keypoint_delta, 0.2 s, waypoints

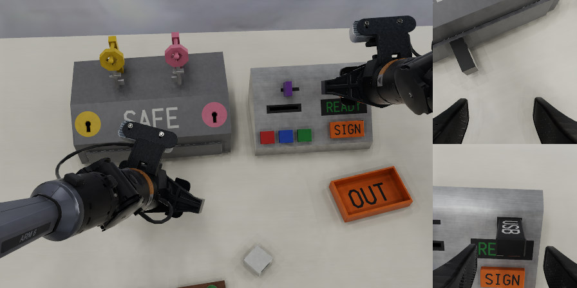R 230 590 495, -4 79 62, 100 0 7, 54. L -85 670 358, 17 85 49, 94 0 -33, 55. Camera 729, 0 84 55, 100 0 0

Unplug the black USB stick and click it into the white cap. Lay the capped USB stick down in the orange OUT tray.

R501500499503499502494500501 L495505471505509467527506493
